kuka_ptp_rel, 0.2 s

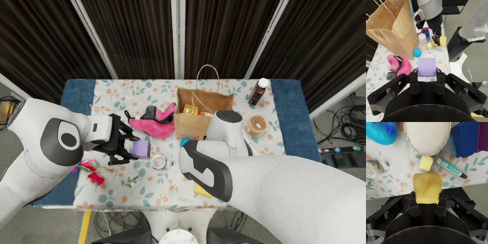R joints 8 -1 11 -156 20 133 -29, 278 -106 92, -40 13 -91, -24 -97 -3, 57. L joints -4 -23 2 -157 -43 127 72, 365 129 231, 0 -56 -83, -100 0 0, 45. Camera 181 -35 883, 39 1 -92, 0 -100 -1

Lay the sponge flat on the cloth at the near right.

R: PTP_REL {A1 -4.44, A2 -2.55, A3 -4.38, A4 -0.26, A5 -5.88, A6 -3.17, A7 -5.18}
R: GRIP(40.8)
L: PTP_REL {A1 -2.54, A2 -0.13, A3 -3.09, A4 -0.13, A5 -2.87, A6 2.14, A7 -2.75}
L: GRIP(25.6)
